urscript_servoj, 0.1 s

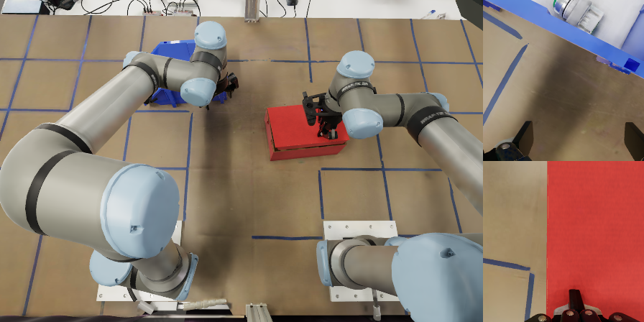R joints 92 -92 121 -114 -91 -95, 392 -222 140, -12 -1 -99, 98 13 -12, 0. L joints -103 -106 -104 -60 91 -44, 513 123 132, 0 1 -100, 53 -85 -1, 87. Camera 28 52 959, 31 -1 -95, 0 -100 1
servoj([1.6094, -1.5991, 2.1141, -1.9829, -1.5804, -1.6627]) # right
rq_move(254) # right
servoj([-1.7947, -1.8431, -1.8151, -1.0531, 1.5864, -0.7754]) # left
rq_move(3) # left

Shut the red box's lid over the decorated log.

servoj([1.6068, -1.5944, 2.1406, -2.0231, -1.5778, -1.6654]) # right
rq_move(255) # right
rq_move(1) # left
